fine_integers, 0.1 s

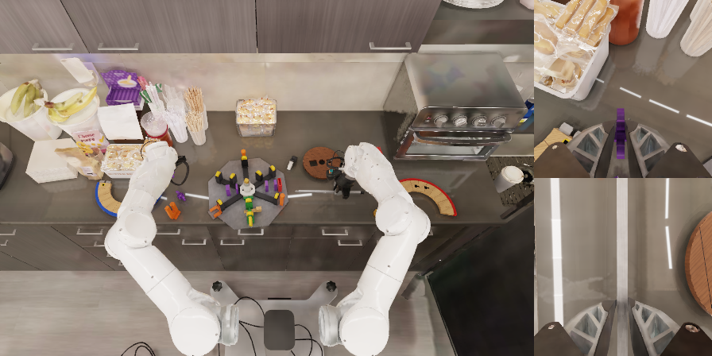R 535 -241 57, 3 18 -98, 100 -2 3, 10. L 615 433 109, 44 19 -88, 39 -92 -1, 7. Camera -111 26 1234, 51 1 -86, 1 -100 -1
53512,-24077,5712,-21572,-21253,-2306,962,61525,43307,10916,-28881,-5788,-7401,745

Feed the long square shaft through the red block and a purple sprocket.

56040,-22475,5693,-21130,-21950,-2479,0,61139,41089,13218,-28904,-5578,-7813,0
